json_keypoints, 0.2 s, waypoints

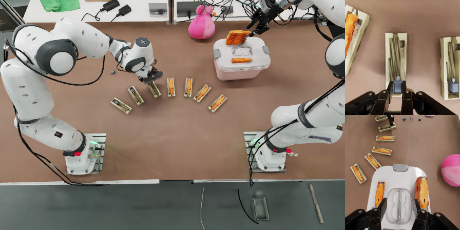R 562 -422 308, -2 44 -90, 100 5 0, 52. L 418 157 39, 0 1 -100, -46 89 1, 18. Camera -233 21 1052, 38 -1 -93, -2 -100 0
{"right": {"points": [564.2, -474.4, 416.3, 526.1, -423.6, 308.3, 598.2, -420.1, 308.6]}, "left": {"points": [417.6, 156.0, 158.5, 408.9, 173.6, 38.7, 426.2, 140.1, 38.4]}}

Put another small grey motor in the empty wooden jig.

{"right": {"points": [564.3, -474.3, 416.5, 526.2, -423.5, 308.5, 597.9, -420.2, 308.6]}, "left": {"points": [424.5, 152.4, 158.0, 419.6, 161.0, 38.0, 428.5, 143.1, 38.0]}}
